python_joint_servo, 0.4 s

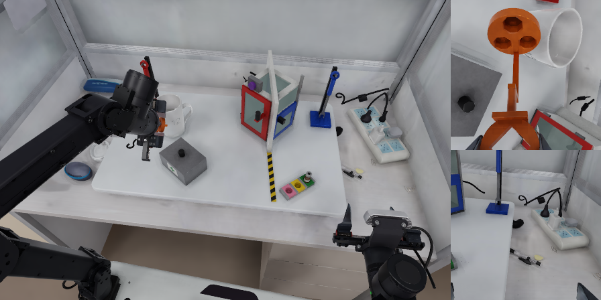R joints 6 1 0 -3 5 -6, 243 -293 102, 100 2 -9, 3 -99 10, 88. L joints -19 74 73 -48 -13 -105, 348 221 190, 65 -1 -76, 76 2 65, 38. Camera -110 -37 710, 61 13 -78, 18 -98 -2
right.servo_j([0.109, 0.019, 0.008, -0.050, 0.085, -0.101])
right.gripper.move(0.088)
left.servo_j([-0.340, 1.283, 1.280, -0.839, -0.218, -1.840])
left.gripper.move(0.038)

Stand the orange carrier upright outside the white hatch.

left.servo_j([-0.191, 1.282, 1.355, -0.941, -0.106, -2.079])
left.gripper.move(0.000)
